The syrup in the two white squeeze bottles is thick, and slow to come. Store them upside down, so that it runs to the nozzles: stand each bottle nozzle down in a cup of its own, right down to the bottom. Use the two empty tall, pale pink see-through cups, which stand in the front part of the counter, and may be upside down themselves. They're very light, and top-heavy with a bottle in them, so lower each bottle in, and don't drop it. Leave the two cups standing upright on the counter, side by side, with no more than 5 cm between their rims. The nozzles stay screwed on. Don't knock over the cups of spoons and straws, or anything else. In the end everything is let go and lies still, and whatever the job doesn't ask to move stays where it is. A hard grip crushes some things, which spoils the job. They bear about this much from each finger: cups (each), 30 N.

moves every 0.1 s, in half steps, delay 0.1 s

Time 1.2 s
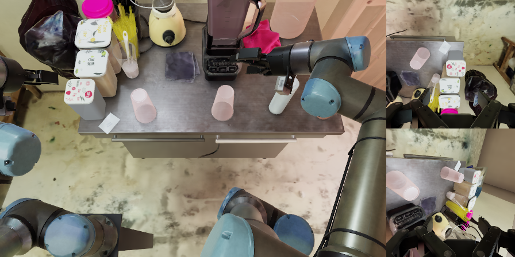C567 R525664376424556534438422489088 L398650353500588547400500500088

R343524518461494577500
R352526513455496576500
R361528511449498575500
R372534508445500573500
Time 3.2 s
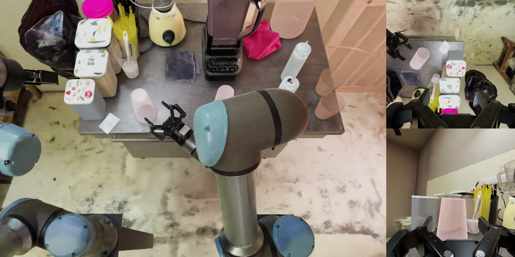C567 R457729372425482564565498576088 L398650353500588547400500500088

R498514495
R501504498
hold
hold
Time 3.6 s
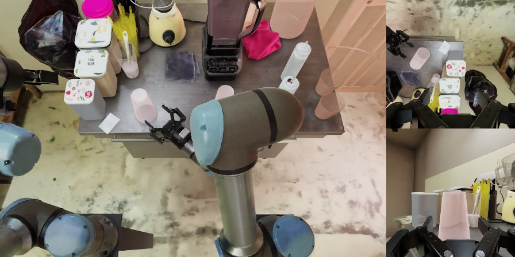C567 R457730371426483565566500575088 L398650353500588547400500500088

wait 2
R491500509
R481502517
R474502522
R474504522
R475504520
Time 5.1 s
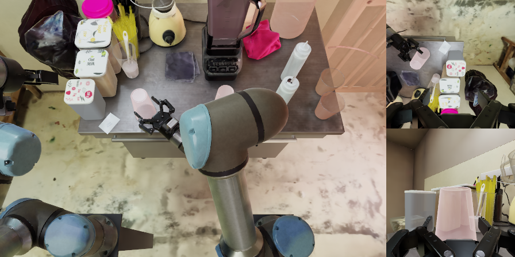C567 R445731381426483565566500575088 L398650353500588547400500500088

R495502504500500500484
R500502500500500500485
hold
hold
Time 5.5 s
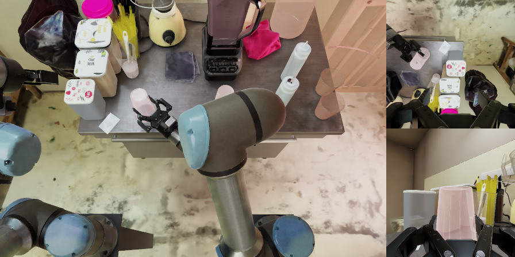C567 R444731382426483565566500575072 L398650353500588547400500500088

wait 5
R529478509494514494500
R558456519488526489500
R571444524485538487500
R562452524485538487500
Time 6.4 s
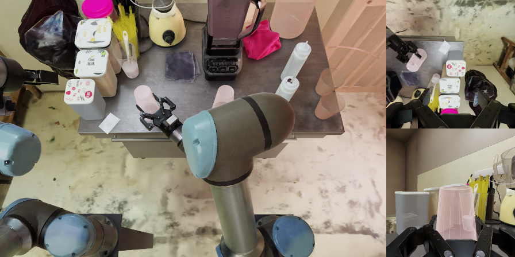C567 R450727384432489573573500568072 L398650353500588547400500500088

R550460517484540488500
R548462516482540487500
R541464514481540489500
R541466514481540489500
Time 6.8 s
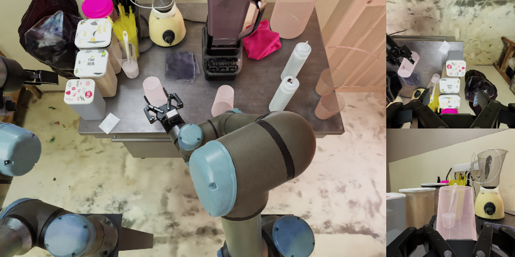C567 R460721388452503588588501548072 L398650353500588547400500500088

R539466513480538491500
R539468513481538494500
R523478508501518453500
R508488502519496412500
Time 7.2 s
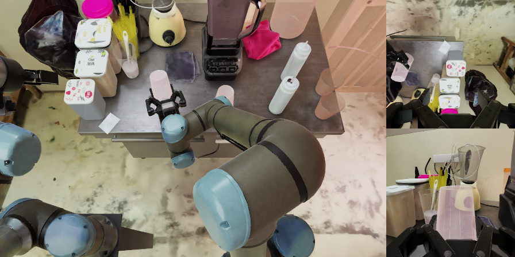C567 R467716390474517595596498527072 L398650353500588547400500500088

R500496500529478379500
R500496500529478379500
R500496500531478380500
R500496500531478380500
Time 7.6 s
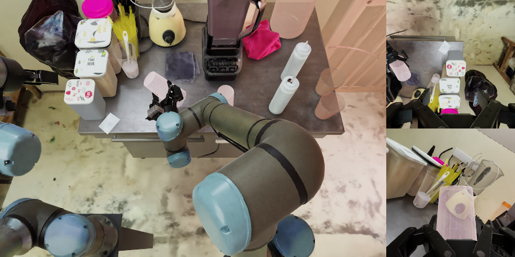C567 R468715390477518596569433529072 L398650353500588547400500500088

R498496499529478379500
R500498500529478379500
R500498500529478379500
R500498500531478380500
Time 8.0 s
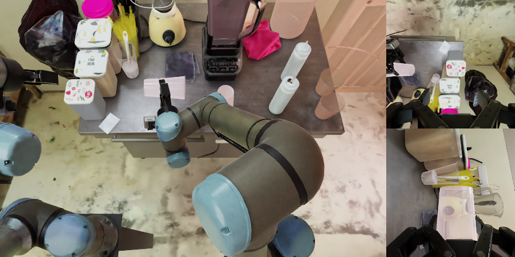C567 R468715390477518596498402518072 L398650353500588547400500500088

R500498500531478380500
R500498500531478380500
R500500500529478379500
R501500498529478379500
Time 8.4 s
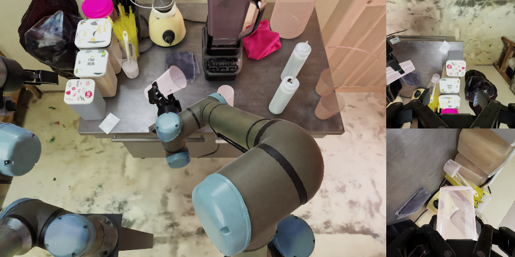C567 R468715390477517596429429495072 L398650353500588547400500500088

R501500498518486423500
R500500500507494467500
hold
hold
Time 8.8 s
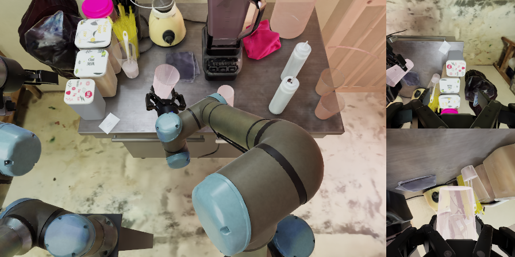C567 R467715390477518596407466484072 L398650353500588547400500500088

hold
hold
R507510504501504494500
R521538512505512480500
R538574519507522463500
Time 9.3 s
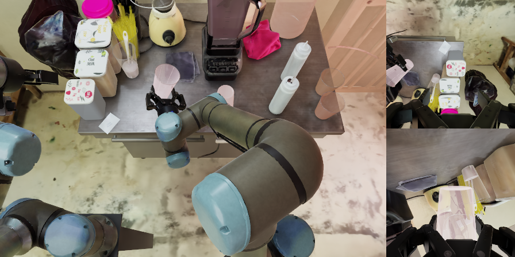C567 R468716391478518596406468485072 L398650353500588547400500500088

R548596518507528451500
R549594511504528452500
R535568503502520464500
R516534500500510484500
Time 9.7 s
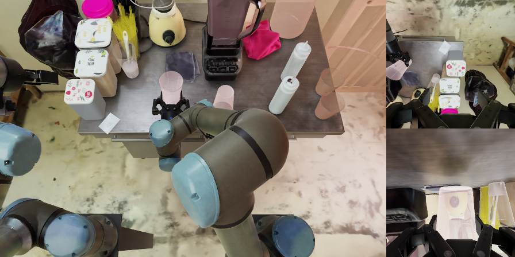C567 R476731394499518598400495500072 L398650353500588547400500500088

R503508499
hold
hold
hold
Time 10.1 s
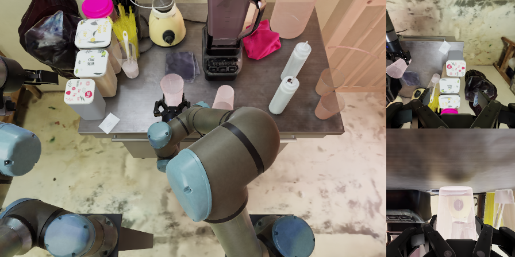C567 R478734393502518598400500503072 L398650353500588547400500500088

R500502500
R500504500
R500506500
R501508498
R501508498
R501508498
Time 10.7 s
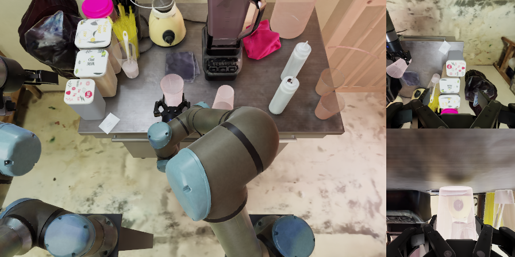C567 R478734394502518598400500502072 L398650353500588547400500500088

R500508500
R500508500
R501508498
R500508500
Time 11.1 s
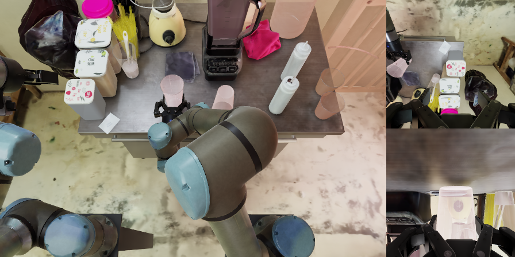C567 R478735394502518598400500502072 L398650353500588547400500500088

R501508498
R500508500
R500506500
R500508500
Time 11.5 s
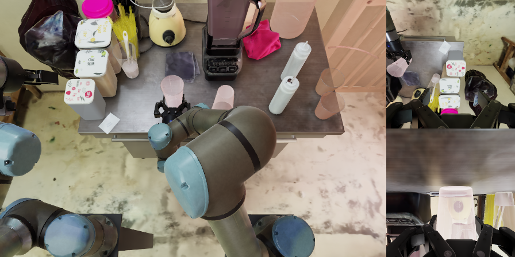C567 R478736393502518598400500502072 L398650353500588547400500500088

R500508500
R500508500
R501508498
R501508498
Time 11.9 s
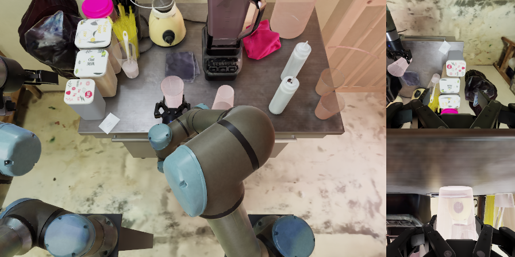C567 R478737394502517598400500502072 L398650353500588547400500500088

R500500500
hold
hold
hold
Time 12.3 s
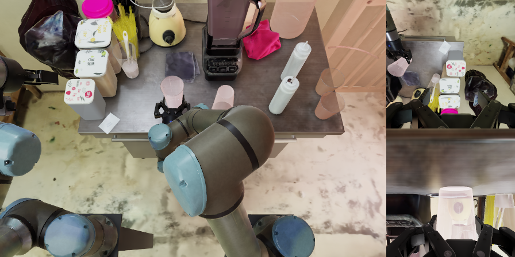C567 R478738394502518598400500502072 L398650353500588547400500500088

hold
R500498500502500501516
R500498500502500501516
R500498500502500501515
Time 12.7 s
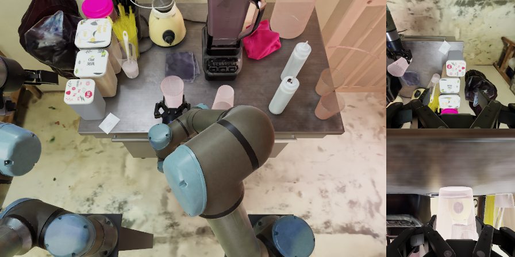C567 R477737394502517598400500502080 L398650353500588547400500500088

hold
hold
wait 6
R500480468
R498458435
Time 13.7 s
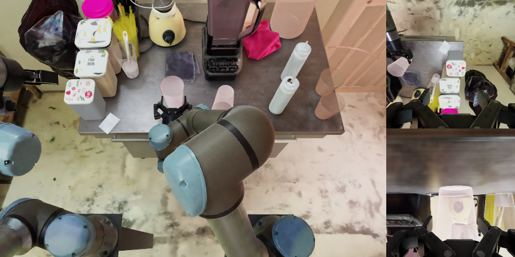C567 R478737393502517599400499503088 L398650353500588547400500500088

R501444413502502501500
R507446419504506500500
R525450427510510499500
R538448432513514498500
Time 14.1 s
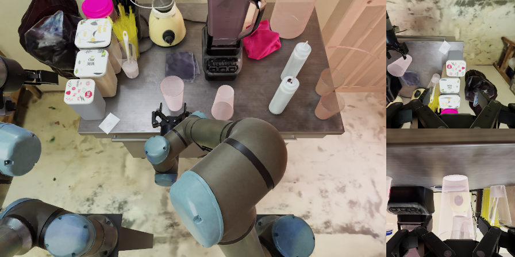C567 R478728379505515599400499505088 L398650353500588547400500500088

R560448451515518497500
R570448468517520498500
R551468487512512500500
R523486497504506500500
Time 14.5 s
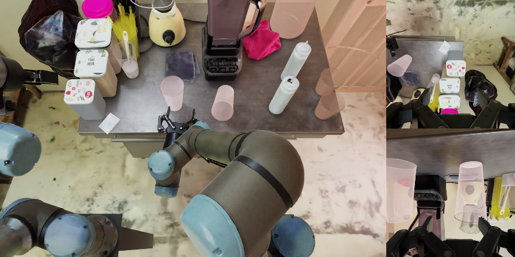C567 R488719371515506599401500515088 L398650353500588547400500500088

hold
hold
hold
hold
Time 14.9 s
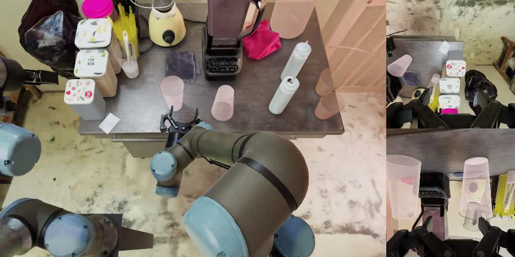C567 R490718371517505599401499517088 L398650353500588547400500500088

R522510506
R576532515502502501500
R644554517503504499500
R682556503504506497500
R671544481504504497500
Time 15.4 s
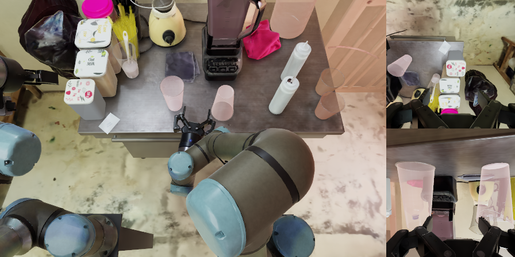C567 R510726373518504598402500518088 L398650353500588547400500500088

R619524475
R554508485
R514500496
hold
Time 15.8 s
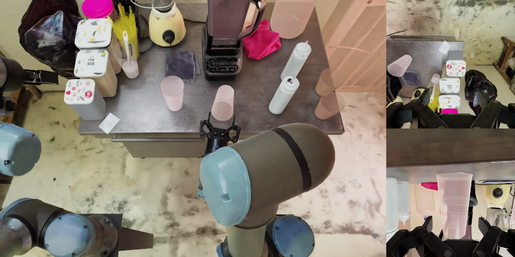C567 R525729370519502598402500519088 L398650353500588547400500500088

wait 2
R503500511
R505500524
R506500533
R506502533
R506502533
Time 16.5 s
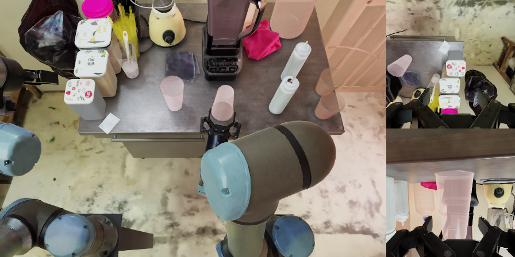C567 R526729374519502598402500519088 L398650353500588547400500500088

R506502533
R505502532
R506502531
R507502532
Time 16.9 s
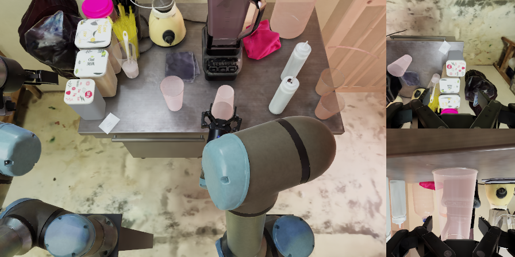C567 R527729379519502598402500519088 L398650353500588547400500500088

R508502534
R506502533
R506502531
R504502518
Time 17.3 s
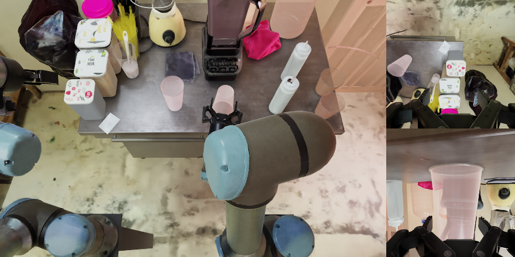C567 R528729385519502598402500519088 L398650353500588547400500500088

R501502510501502498483
R499502502501502498483
R499500502500500500485
hold
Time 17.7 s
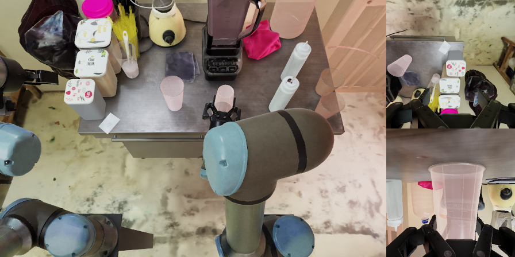C567 R528729387520502598402500520072 L398650353500588547400500500088

hold
hold
hold
hold
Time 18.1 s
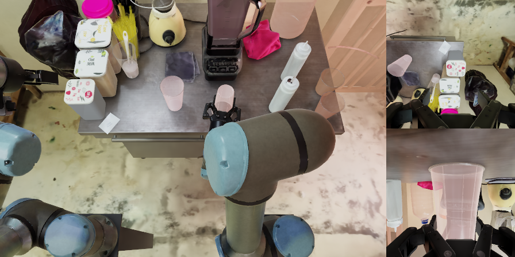C567 R528729387519502598402500519071 L398650353500588547400500500088

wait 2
R492456502504498497500
R485410506508494498500
R485416506517496544500
R494460503521496590500
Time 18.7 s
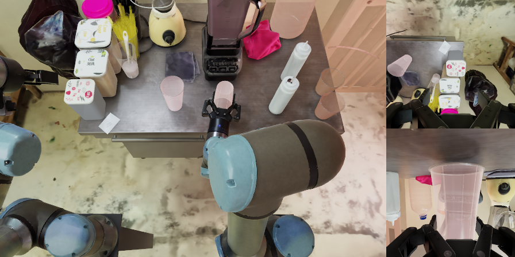C567 R527720387517499598402498517071 L398650353500588547400500500088

R499498502522498625500
R500500500522498625500
R500498500522498625500
R500496500522498625500
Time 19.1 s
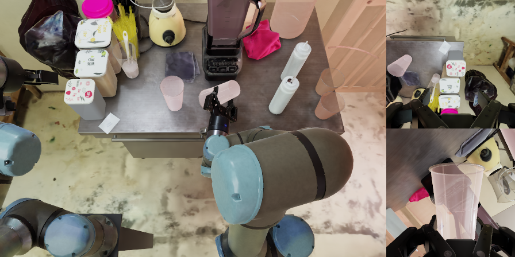C567 R526718388517499599427432512071 L398650353500588547400500500088

R502496501522498625500
R502498501522498625500
R502498501522498625500
R499498502522498625500
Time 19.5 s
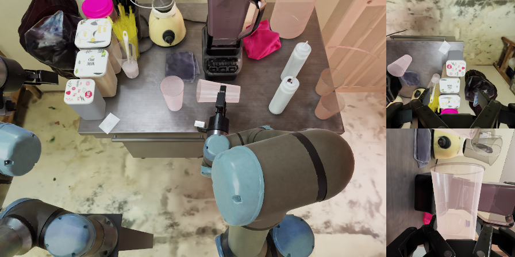C567 R527718388517499599497400499071 L398650353500588547400500500088

R500498500522498625500
R500498500522498625500
R500498500522498625500
R500498500522498625500
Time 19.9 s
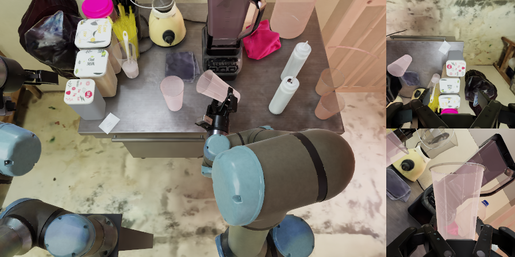C567 R526718388517499599568428487071 L398650353500588547400500500088

R500496500515500580500
R502496501506500533500
hold
hold
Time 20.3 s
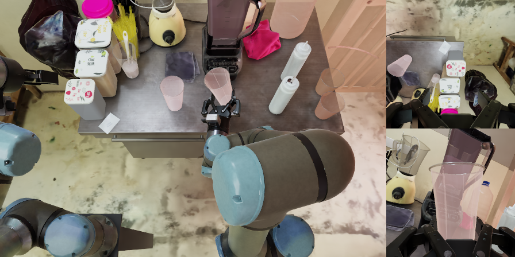C567 R526718388517499599592466484071 L398650353500588547400500500088

hold
hold
R490508506502496505500
R461534520504486521500
R429566533505474540500
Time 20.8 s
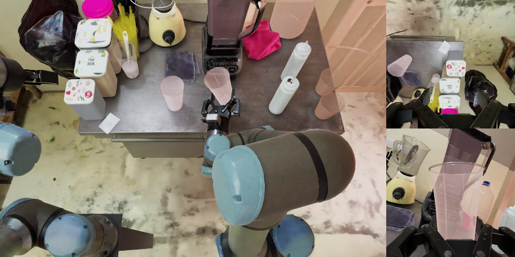C567 R525719388516499599593468485071 L398650353500588547400500500088

R408590538504466550500
R411590528500466548500
R434568516498474536500
R467534506499488518500
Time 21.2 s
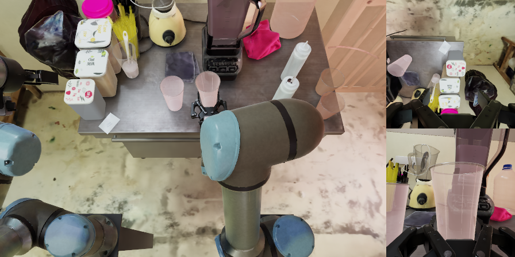C567 R511733394497498600600495503071 L398650353500588547400500500088

R492510502
hold
hold
hold
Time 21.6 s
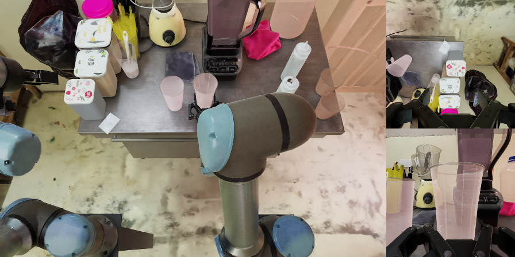C567 R508736394494498600600500506071 L398650353500588547400500500088

hold
R500504500
R500506500
R500508500
R500506500
R500506500
R500504500
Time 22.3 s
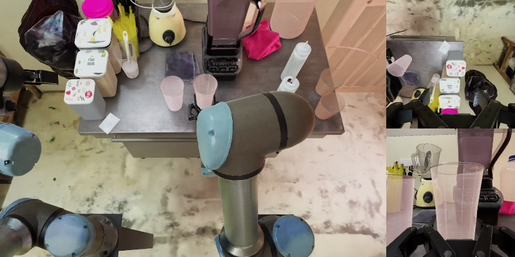C567 R508737394494498600600500506071 L398650353500588547400500500088

R500506500
R500506500
R500506500
R499504502
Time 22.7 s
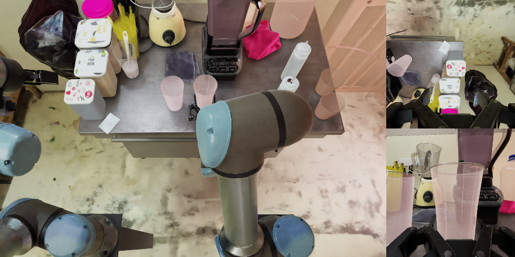C567 R508738394494498600600500506071 L398650353500588547400500500088

R499504502
R499506502
R500506500
R500500500
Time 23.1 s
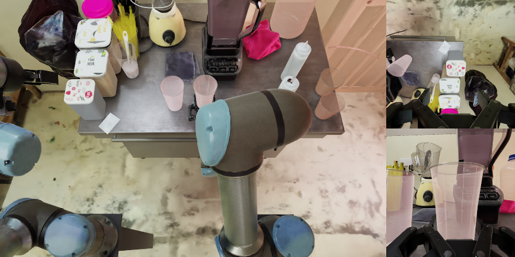C567 R508738395494498600600500506071 L398650353500588547400500500088

hold
hold
hold
hold
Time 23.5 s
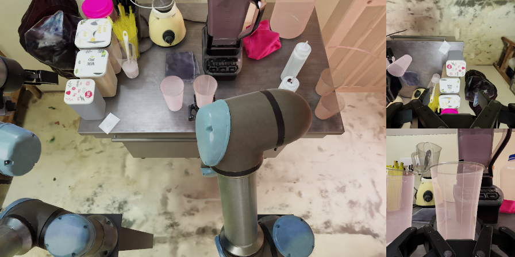C567 R508739394494498600600500506071 L398650353500588547400500500088

R500498500500500500517
R500498500500500500517
R500498500502500501515
hold
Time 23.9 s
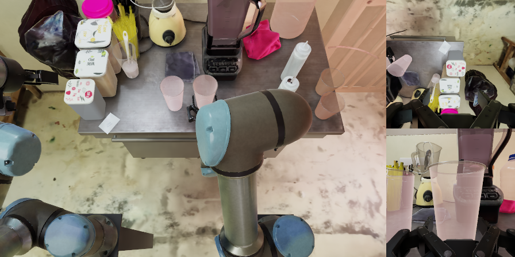C567 R508738394494498600600500506087 L398650353500588547400500500088

hold
hold
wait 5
R502480469
R504458436
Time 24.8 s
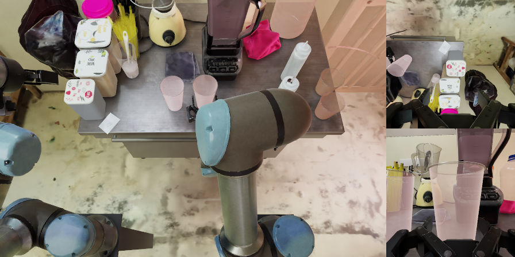C567 R508738394494498600600500506088 L398650353500588547400500500088

R505434402
R505428393
R506426387500500500484
R506426387500500500484
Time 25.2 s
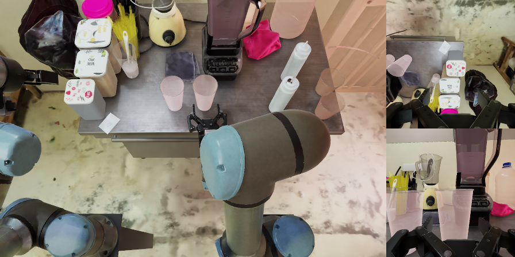C567 R509728377494498600600500506087 L398650353500588547400500500088

R504452427500500500486
R500478468
hold
hold
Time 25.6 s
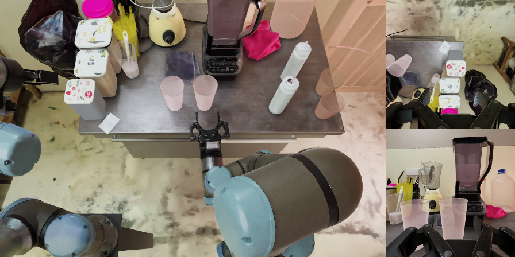C567 R510720366494498600600501506072 L398650353500588547400500500088

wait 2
R538510522496512500500
R635540562486546504500
R761574591475586507500
R707558564483568506500
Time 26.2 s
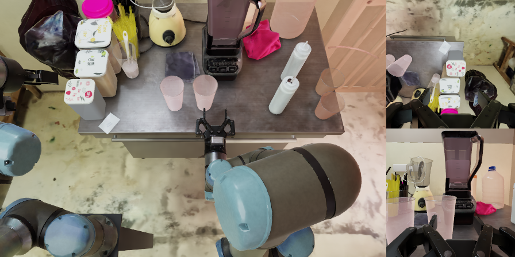C567 R524724372510503599599501490072 L398650353500588547400500500088

R737560535481576505500
R731556501483576506500
R704548500485568506500
R615526487492540502500
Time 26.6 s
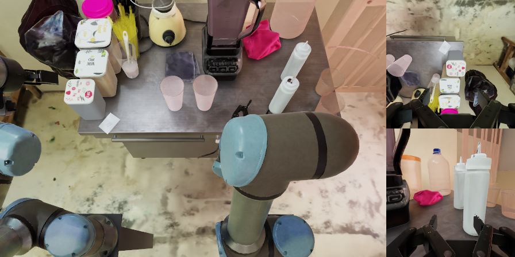C567 R568735379556516581582501443072 L398650353500588547400500500088

R538508494497512501500
R531506497497510501500
hold
hold
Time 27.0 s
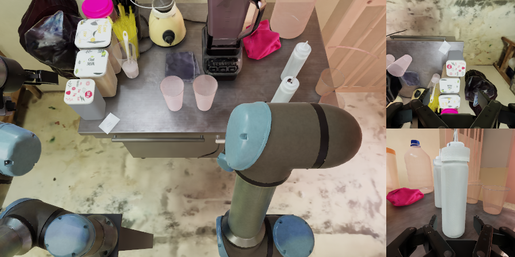C567 R577738377565518574575500434072 L398650353500588547400500500088

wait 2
R507502508
R515504518
R523506524
R523506524
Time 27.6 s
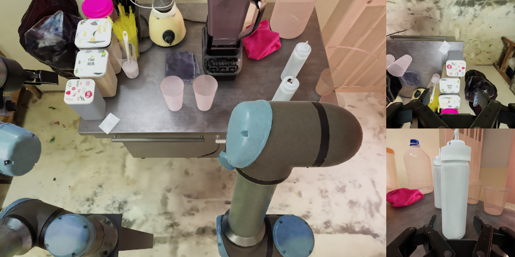C567 R579738380565518574575500434072 L398650353500588547400500500088

R519506520
R518506521
R520506522
R522506526
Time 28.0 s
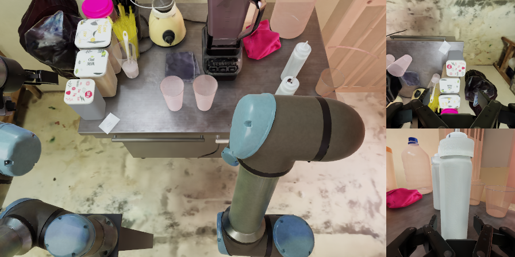C567 R582739383565518574575500434072 L398650353500588547400500500088

R523506524
R520506522
R511504513500500500476
R504502505500500500476
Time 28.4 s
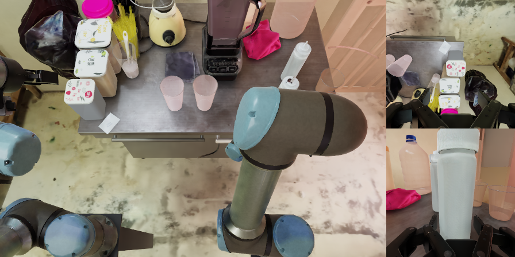C567 R586740387565518574575500434071 L398650353500588547400500500088

R500500500500500500478
R502500501500500500491
R500500500500500500491
R500500500500500500491
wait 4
R468466496507496504490
R436434492516494509490
